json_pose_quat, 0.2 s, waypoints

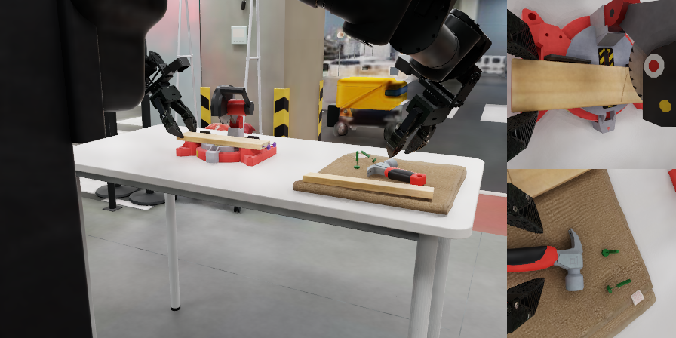R 472 -461 69, 22 45 -87, 89 -46 -1, 58. L 485 170 50, 1 -57 -82, -100 -1 0, 61. Camera -664 -673 349, 85 46 -27, 47 -88 0
{"right": {"position": [0.472, -0.461, 0.069], "rotation": [0.138, -0.826, -0.502, -0.217], "gripper": 0.058}, "left": {"position": [0.485, 0.170, 0.050], "rotation": [0.210, 0.679, -0.671, 0.212], "gripper": 0.061}}

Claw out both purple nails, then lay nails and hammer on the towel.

{"right": {"position": [0.476, -0.460, 0.064], "rotation": [0.137, -0.824, -0.503, -0.223], "gripper": 0.059}, "left": {"rotation": [0.210, 0.679, -0.671, 0.213], "gripper": 0.020}}
